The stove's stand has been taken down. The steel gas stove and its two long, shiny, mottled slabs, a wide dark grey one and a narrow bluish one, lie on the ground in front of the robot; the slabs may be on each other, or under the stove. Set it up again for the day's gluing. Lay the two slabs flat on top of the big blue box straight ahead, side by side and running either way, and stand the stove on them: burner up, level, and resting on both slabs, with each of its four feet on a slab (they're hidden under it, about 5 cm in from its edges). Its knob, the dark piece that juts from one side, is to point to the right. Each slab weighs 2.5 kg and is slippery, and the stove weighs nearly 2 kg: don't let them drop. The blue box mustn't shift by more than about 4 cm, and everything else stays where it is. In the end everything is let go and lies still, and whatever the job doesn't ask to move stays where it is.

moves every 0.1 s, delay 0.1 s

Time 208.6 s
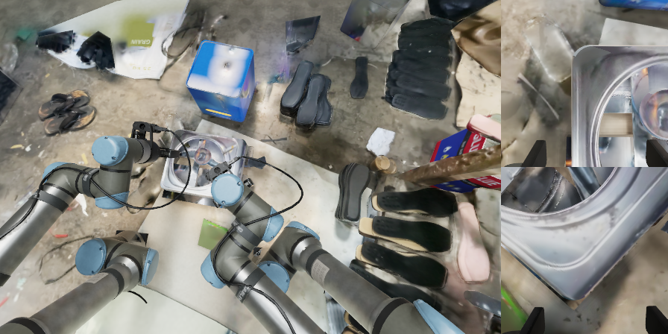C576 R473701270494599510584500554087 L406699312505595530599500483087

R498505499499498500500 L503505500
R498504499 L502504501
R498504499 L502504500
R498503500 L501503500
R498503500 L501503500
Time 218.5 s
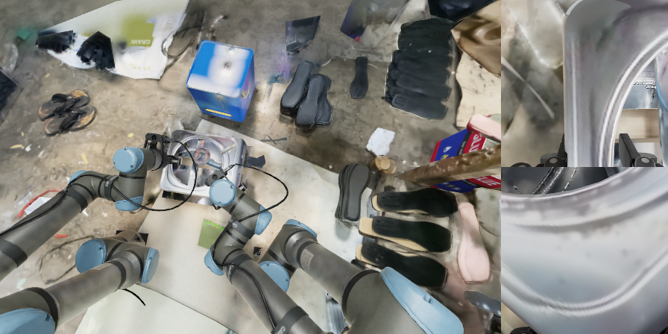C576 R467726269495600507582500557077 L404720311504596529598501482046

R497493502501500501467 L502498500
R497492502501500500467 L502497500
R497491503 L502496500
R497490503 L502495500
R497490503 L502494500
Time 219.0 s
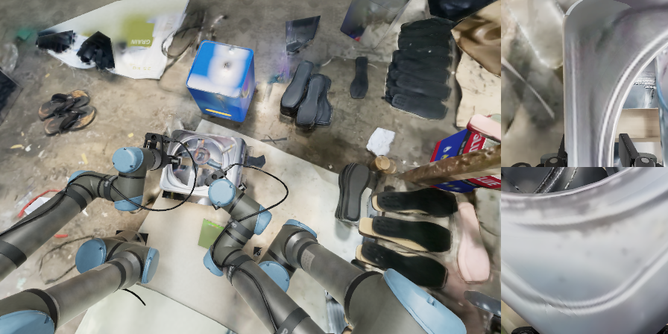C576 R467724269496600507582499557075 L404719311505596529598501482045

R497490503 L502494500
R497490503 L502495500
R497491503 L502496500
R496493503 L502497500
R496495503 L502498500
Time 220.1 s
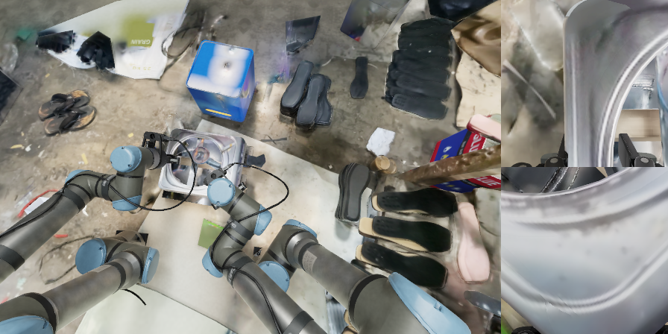C576 R467721269496600507582500557075 L404717311505596529598501482045

R497497503 L502500499
R497497502 L502500499
R497497502 L502500499
R497497502 L502500499
R497497503 L502500499
R497497503 L502500499
R495495503 L500498500
R493493504 L499497501
R493494504 L499497501
R495496504 L501498501
R495495504 L500498500
R493494504 L499496501
R491492506 L496495503
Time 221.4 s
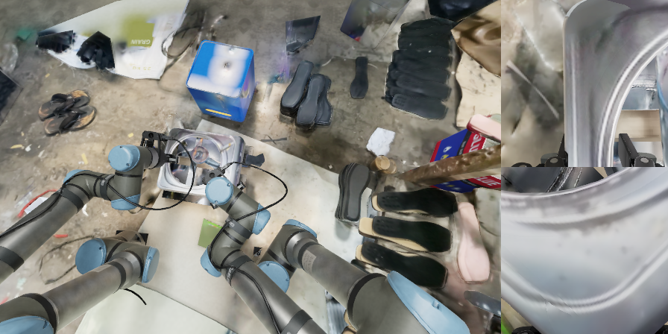C576 R466720270496600507582500557075 L402717312504596529598501483045

R489492506 L495494504
R488492507 L494494504
R487493507 L493495504
R487494508 L493496504
R487494508 L492497505
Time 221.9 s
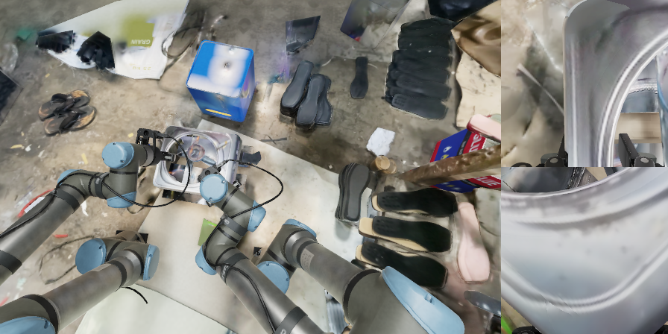C576 R462718272496600507582500557075 L398715314504596529598501483045

R487495508 L492497505
R487495508 L492498505
R487496508 L492498505
R487496507 L492498505
R487496507 L492498505
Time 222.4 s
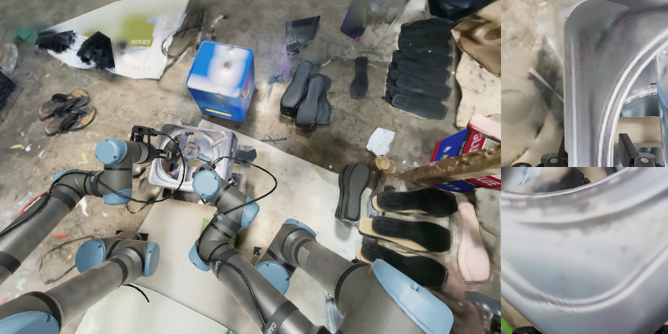C576 R458718274496600507582500557075 L393714316504596529598501483045

R487496508 L492498505
R487496508 L492498505500500500490
R486497508 L491499505
R486497508 L491499505
R486497508 L491500505
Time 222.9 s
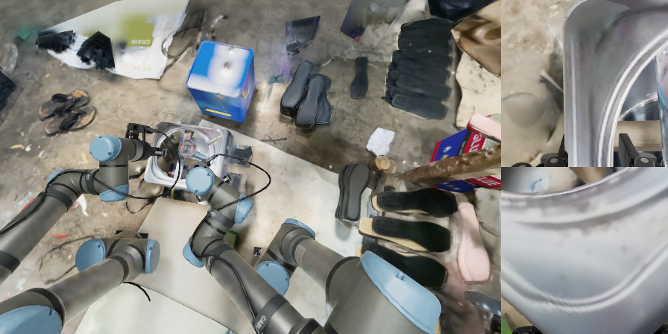C576 R453718276496600507582500557074 L389714318504596529599501483045

R487497507 L492500505
R487497507 L492501505
R487497508 L492500505
R487497508 L492500505
R486497508 L491500505
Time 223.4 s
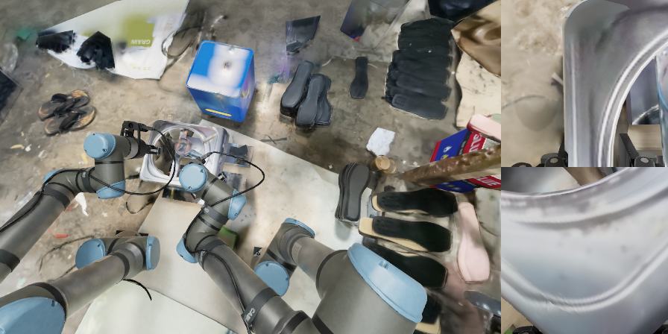C576 R448718279496600507582500557074 L384714320504596529599501483045

R486497508 L492500505
R486497508 L491500505
R487497508 L492500505
R487497508 L492501505
R487497508 L492501506
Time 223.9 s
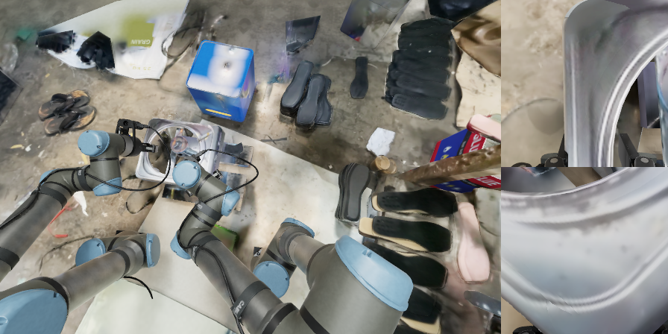C576 R444718281496600507582500557074 L379714322504596529599501483045

R487497508501499501490 L491500505
R486497508 L491500505
R486497507 L491500505
R487498507 L492500505
R487497507 L492500505500500499490
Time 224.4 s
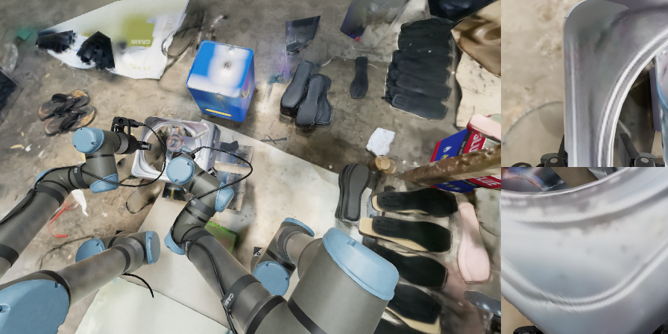C576 R439718283496600507581500558074 L374715325504596529599501483045

R487497508 L492500506
R487498507 L492501506
R486498507 L492500506
R486498507 L492500505
R486497507 L492499506
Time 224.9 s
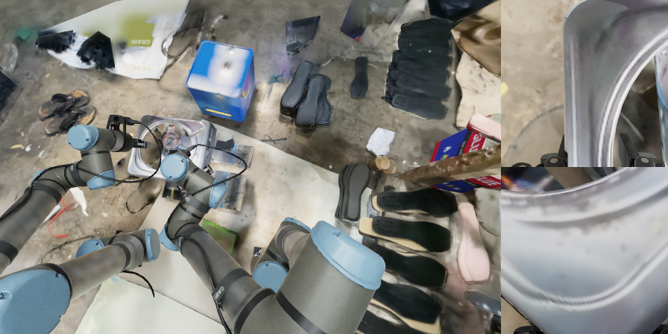C576 R434718286495600507581500558073 L370715327504596529599501483045

R487497507 L492500506
R487497507 L492500506
R487497507 L491501505
R486498507 L491500505
R486497508 L491500506
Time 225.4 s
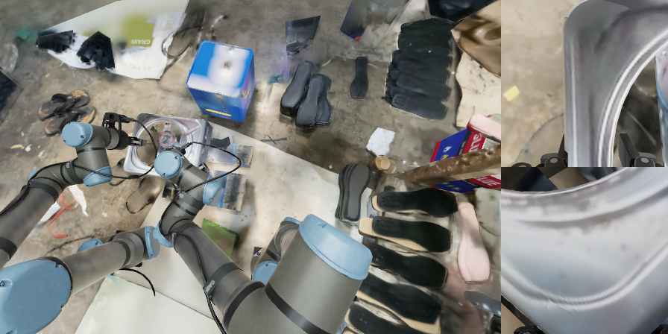C576 R430718288495600507581500558073 L366715329504596529599501483045

R487497508 L491500506
R487497508 L492500506
R487498507 L492500505
R487498507 L492500506
R488498507 L492501506
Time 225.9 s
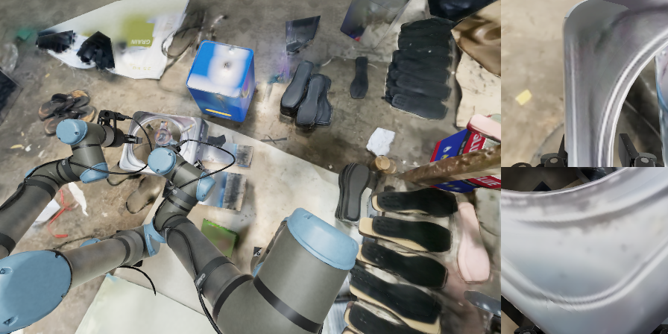C576 R426719291495600507581500558073 L361715332504596529599501483045

R487497508 L492501506500499499490
R487497508 L492501506
R487497508 L492500506
R487497508 L492500506
R491497506 L496500504
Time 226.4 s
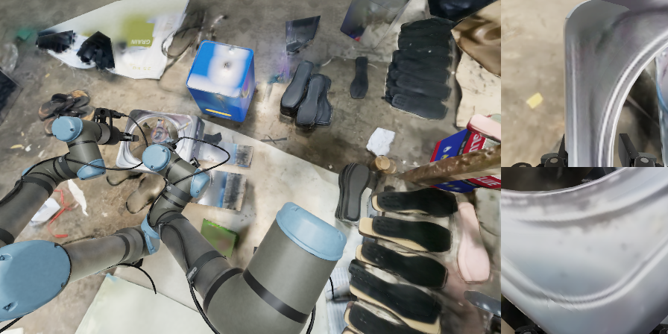C576 R421719293495600507581500558072 L356715334504596529599501485045

R491497505 L496501504
R491497505 L496501504
R491497506 L496500504
R492497505 L496500504
R492497505 L496500504
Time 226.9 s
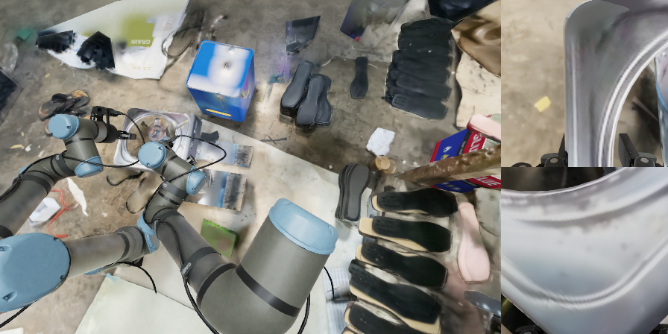C576 R418719295495600507581500558072 L353716336504596529599501485045

R491497506 L495500504
R493497504 L498500502
R494497504 L498500502
R494498504 L499501502
R493498505 L497500503
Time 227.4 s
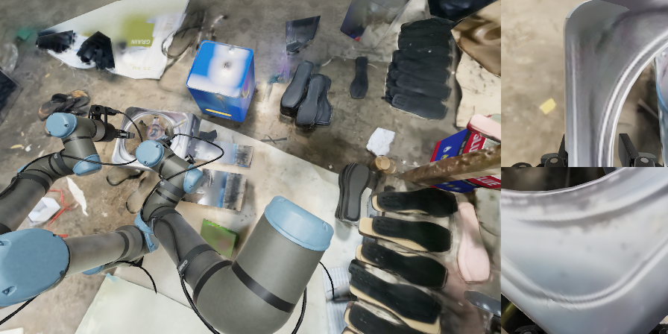C576 R416719296495600507581500558072 L351716337504596529599501485045

R493497504 L498500503
R494497504 L498500503
R494497504 L499501502
R495497504 L499500502
R495497504 L499500502
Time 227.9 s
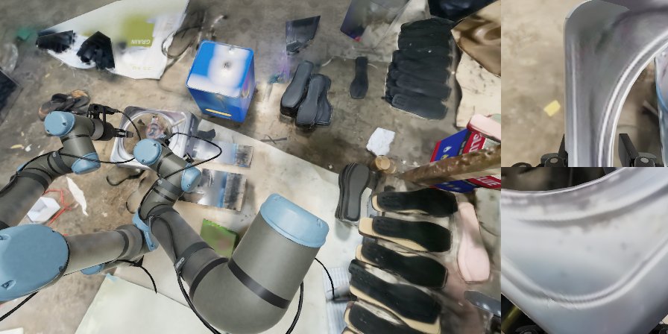C576 R414719297495600507581500558072 L349716338504596529599501485045

R495497504 L500500502
R495497504 L499500502
R495497503
R495497503 L500501501
R495497503501499501490 L500501501
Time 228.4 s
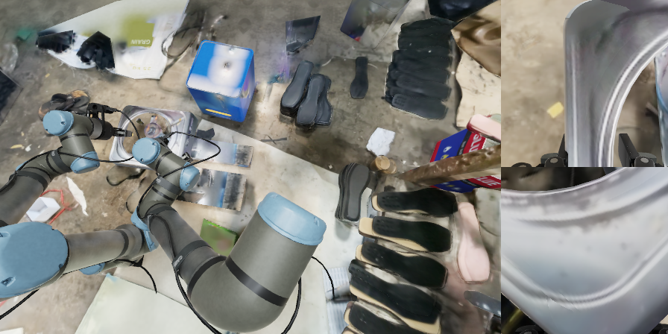C576 R414719298495600507581500558072 L348716339504596529599501485045

R495497504 L499500502
R495497504 L499500502
R495497503
R496497503 L501500501
R495497503 L500500502
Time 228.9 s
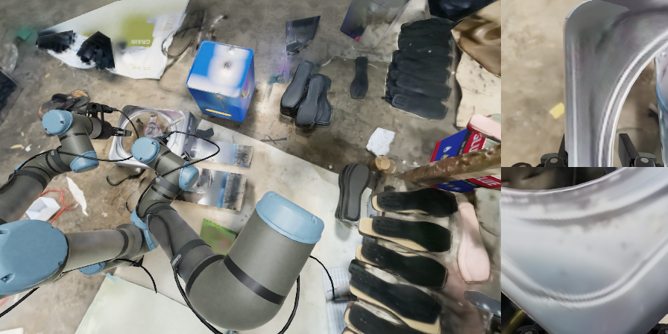C576 R413719299495600507581500559071 L348716340504596529599501485045

R495497503
R496497503
R497497502
R497497502 L502500500
R497497502 L502500500
R497497502 L502500500
R497497502 L502500500
R497497502 L502500500
R497497502 L502500500
R497497502 L502500500
R497497502 L502500500
R497497502 L502500500
R497497502 L502500500
R497497502 L502500500
R496497503 L501500501
R495497503
R494497504 L499500502
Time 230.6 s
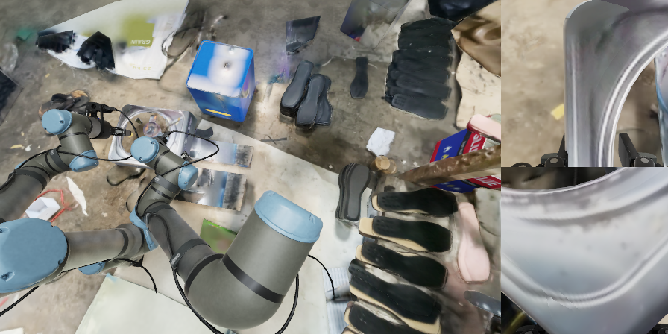C576 R412719299495600507581500559071 L347716340504596529599501485045

R494497505 L498500503
R492497506 L496501504
R491497507 L496501505
R490497508 L494501506
R489497509 L493500507
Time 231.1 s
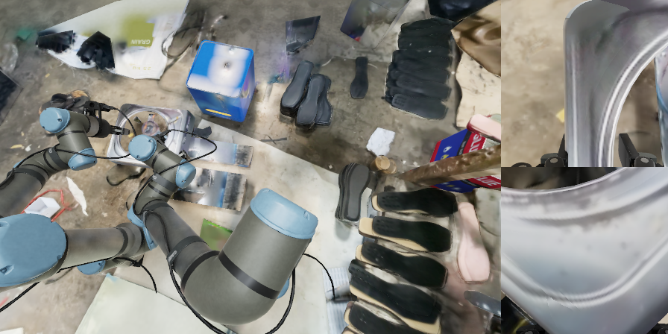C576 R410720301495600507581500559071 L344716342504596529599501485045

R488497509 L493500507
R488497509 L493500506
R489497509 L493501506
R489497509 L493501507
R489497509 L494501507
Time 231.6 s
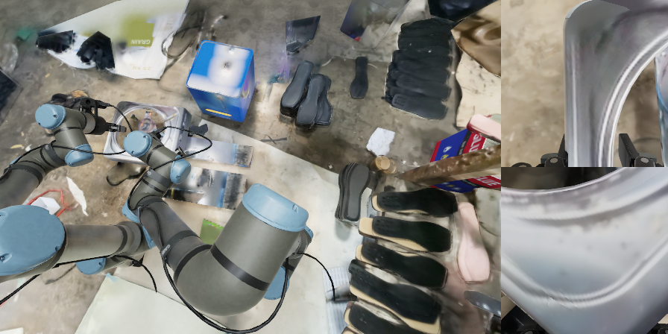C576 R405720304495600507581500559071 L340716345504596529599501485045

R489497509 L493501507
R489497509 L493501507
R489497510 L493501507
R489497510 L493501508
R489497510 L493501507
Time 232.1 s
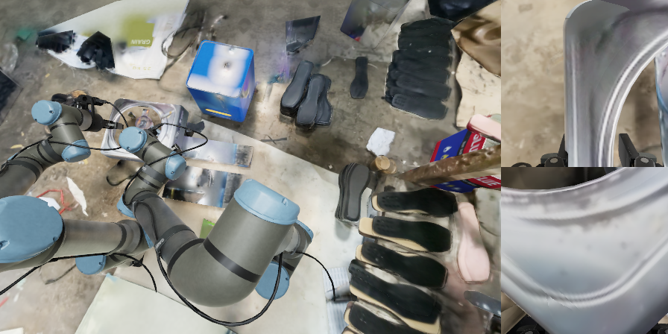C576 R401720308495600507581500559070 L336716349504596529599501485045

R490497510 L493501507
R490497510 L493501507
R490497510 L494501508
R490497510 L493501508
R490497510 L493500508
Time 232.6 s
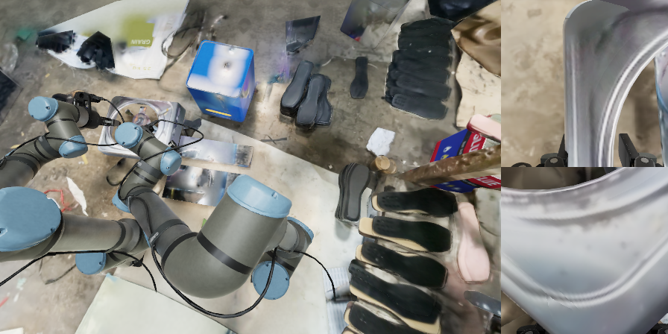C576 R398720311495600507581500559070 L333716352504596529599501484045

R490497510 L493501507
R490497510 L493501508
R490497510 L493501508
R490497510 L493501508
R490497510 L493500508500499500490
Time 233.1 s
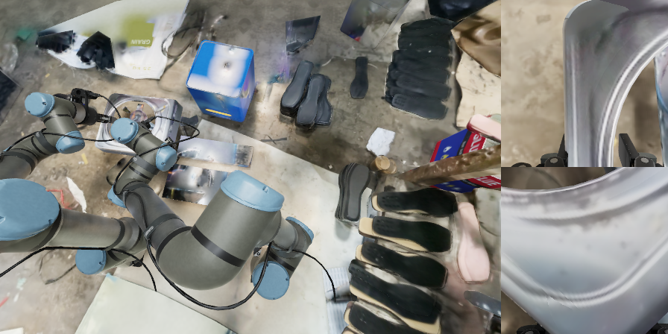C576 R394720315495600507581500559070 L329717355504596529599501484045

R490497510 L493501508
R490497510 L493500508
R489497510501499501474 L493501508
R489497510501499501474 L493500508
R489497510501499501474 L493501508
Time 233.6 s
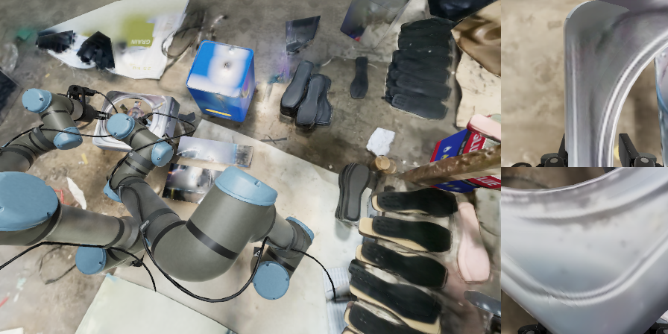C576 R390720319495600507580500559068 L325717359503596529599501486045

R489497509 L494501508
R490497509 L494501508
R490497509 L494501508
R489497510 L493500508
R489497510 L493501508
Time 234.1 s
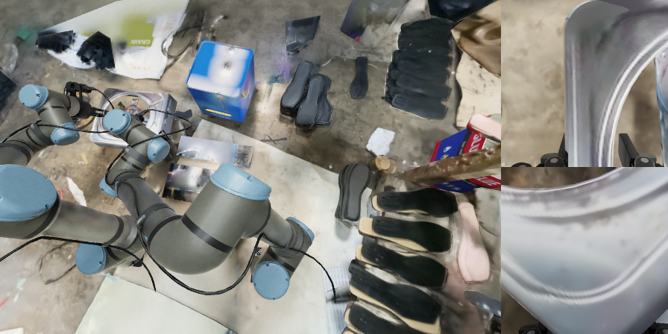C576 R387720323495600507580500560068 L321717363503596529599501486045

R489497510 L493500508
R490497509 L494501508
R490497510 L494501508
R490497510 L494501508
R490497510 L493501508
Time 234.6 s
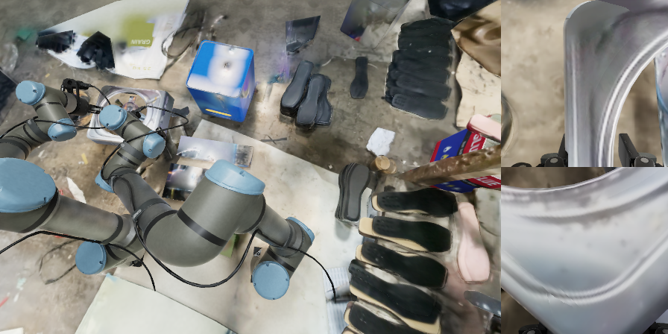C576 R383720326495600507580500560068 L318717366503596529599501486045

R490496510 L493501507
R490497510 L494501507
R490497510 L493500508
R490497510 L494501508
R490497510 L494501508
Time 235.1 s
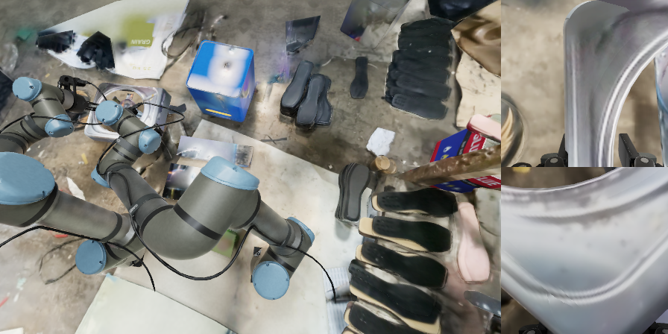C576 R379721330494600507580500560068 L313717370503596529599501486045

R490497510 L493501508
R490497510 L493501508
R490497510 L493501507
R490497510 L494501508
R490498510 L494503507
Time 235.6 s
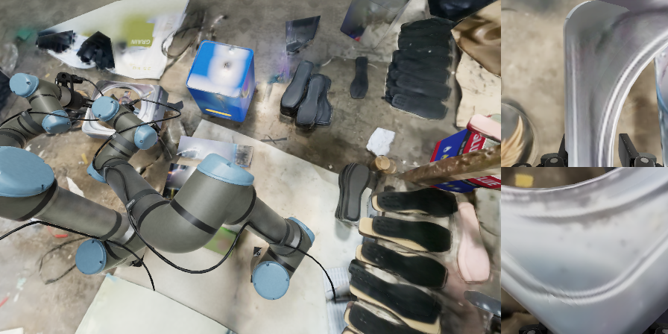C576 R376721334495600507580500560068 L310717374503596529599501486045

R491500509 L494504507
R491502508 L494506506
R492503508 L496507506
R495501506 L498505504
R496502505 L499505502
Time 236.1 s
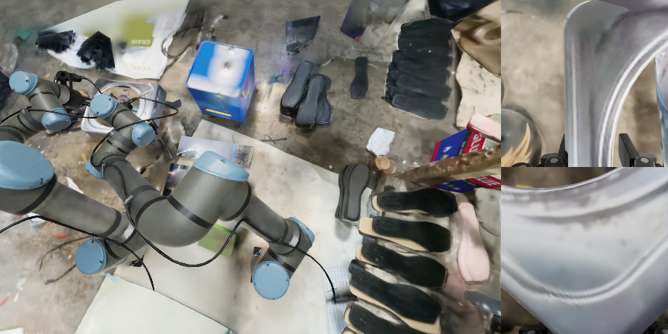C576 R373723336495600507580500560068 L307720377503596529599501486045

R497503504 L500507501
R496504504 L500507501
R497503503 L501507501
R498503502 L501507500
R498503502 L501508500
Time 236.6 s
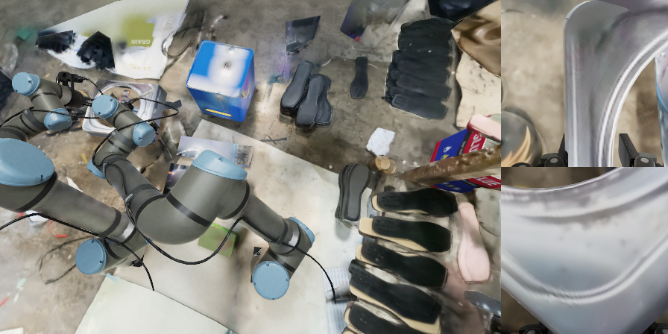C576 R372725337495600507580500560068 L306722377503596529599501486045

R498502502 L501507499
R498502502 L501506500
R498501502 L501505499
R498501502 L501506499
R498501501 L501505499
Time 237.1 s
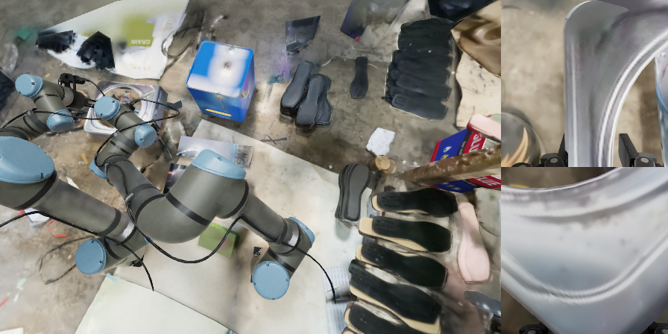C576 R372727337495600507580500560067 L306724377503596529599501486045

R498501501 L501505499
R498500502 L501504500
R498500502 L501503500
R498500502 L501503500
R498499501 L501503499
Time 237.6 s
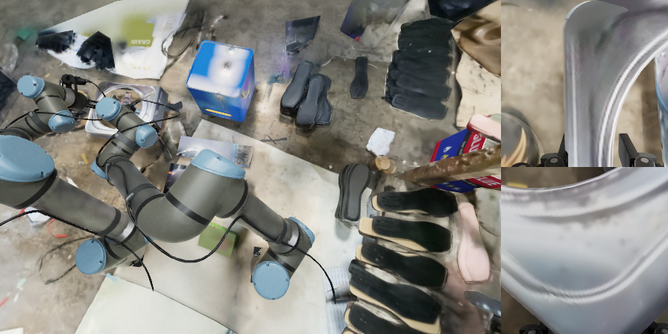C576 R372729337494600507580500560067 L306726377503596529599501486045

R498500501 L502504499
R498500501 L502504499
R498500502 L501504500
R498500502 L501504500
R498500501 L501504499
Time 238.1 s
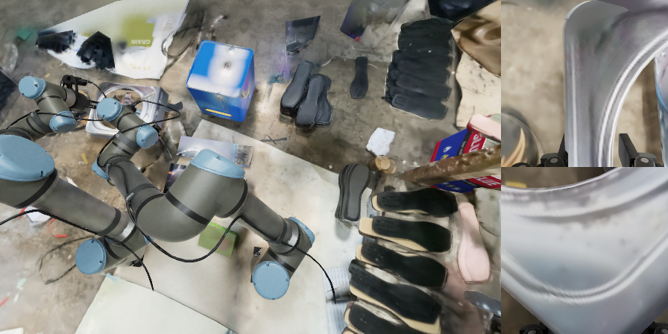C576 R372730337495600507580500560067 L306727377503596529599501486045

R498500501 L501503499
R498500501 L501503499
R498499502 L501503500
R498499501 L502503500
R498499501 L502502499
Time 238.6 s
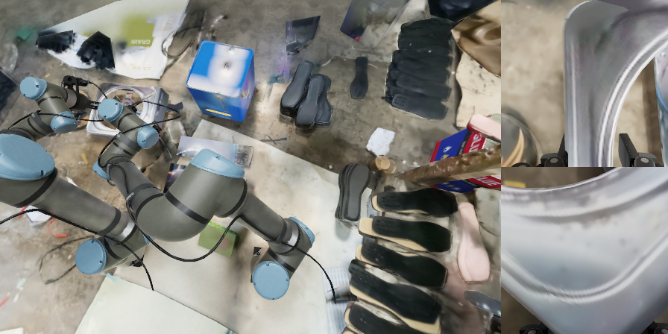C576 R372731337494600507580500560067 L306728377503596529599501486045

R498498501 L502501499
R498498501 L501501499
R498497501 L501501500
R498497502
R498497502
R498497502
R498497501
R498497501
R498497502
R498497502
R498497502
R498497502
R498498502 L501502500
R498500502 L501503500
R498500502 L501504500
R498500501 L501504500
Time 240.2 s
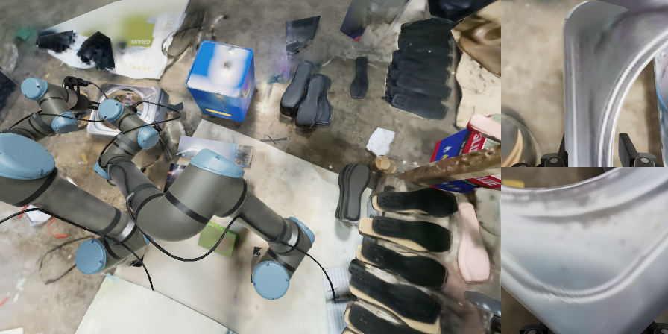C576 R372732337494600507580500560067 L306729377503596529599501486045

R498500501 L502503499
R498500501 L502503499
R499498501501500500521 L501501500499500499530
R500496500501500500521 L500500500499500499530
R500490500501500500521 L500493500499500499530
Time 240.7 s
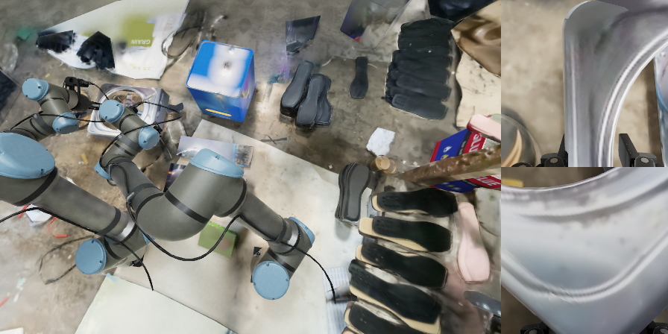C576 R373732337495600507580500560069 L306729377504596529599500486055

R500485499501500500518 L499488501500500500520
R500488499 L499488501500500500507
R499486500 L499488501501500500512
R498484500 L500486500500500500513
R498480500 L500482500500500500511
